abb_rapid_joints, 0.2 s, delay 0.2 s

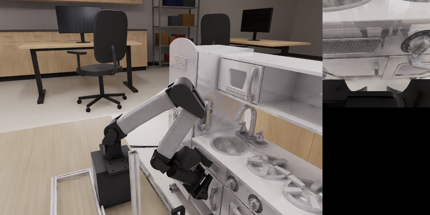R joints -34 146 27 78 -25 -19, 303 -129 124, 81 -2 -59, -4 -100 -1, 49. Camera -117 -695 734, 38 86 -35, 92 -40 0
MoveAbsJ [-33.7,145.6,26.9,78.4,-25.4,-19.4], vmax, fine, tool0;
g_MoveTo 48.9;

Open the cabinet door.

MoveAbsJ [-30.2,150.4,34.2,78.8,-24.0,-17.5], vmax, fine, tool0;
g_MoveTo 48.6;
